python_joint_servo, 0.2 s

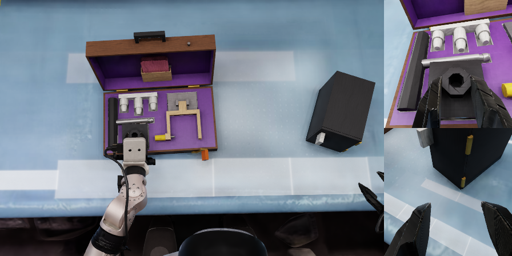R joints 17 -72 -1 43 66 -21 70, 203 -382 96, 78 42 -46, 47 -88 0, 50. L joints -5 31 -13 -29 -41 41 38, 319 175 56, 87 10 -49, 6 -99 -10, 28. Camera 98 33 940, 27 0 -96, 0 -100 0
right.servo_j([0.298, -1.254, -0.013, 0.745, 1.160, -0.362, 1.213])
right.gripper.move(0.050)
left.servo_j([-0.081, 0.544, -0.226, -0.500, -0.708, 0.709, 0.670])
left.gripper.move(0.028)

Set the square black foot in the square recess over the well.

left.servo_j([-0.069, 0.531, -0.242, -0.509, -0.697, 0.701, 0.683])
left.gripper.move(0.000)
